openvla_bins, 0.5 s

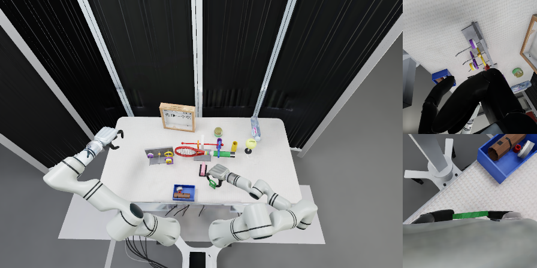R 66 277 1241, -38 80 47, -72 -57 40, 48, tips -19 91 117, -33 131 136, -29 87 77, -41 86 60, -60 81 54. L -430 43 1152, 52 43 74, 29 -90 33, 46, tips 19 90 118, 42 126 140, 36 84 80, 49 85 63, 64 81 53. Camera 1255, -1 -56 -83

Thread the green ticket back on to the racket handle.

167 97 124 119 153 162 0 128 128 128 128 128 128 128 128 128 128 128 128 128 128 128 128 128 128 128 128 128 125 128 128 128 128 128 128 128 128 128 128 128 128 128 128 128
